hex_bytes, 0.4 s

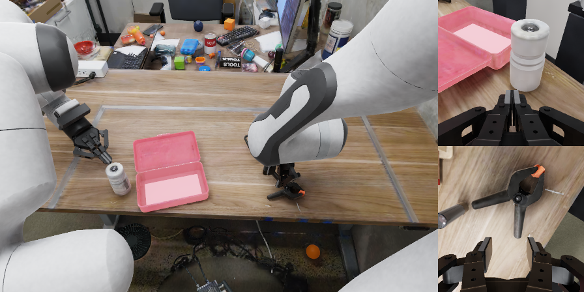R 159 637 465, -4 100 0, 40 2 -91, 38. L -352 673 558, 67 53 -52, -62 0 -79, 1. Camera 734, 0 74 67, 100 0 0

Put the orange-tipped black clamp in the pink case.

8408278867F482D87F8C7800800800800800800FF0
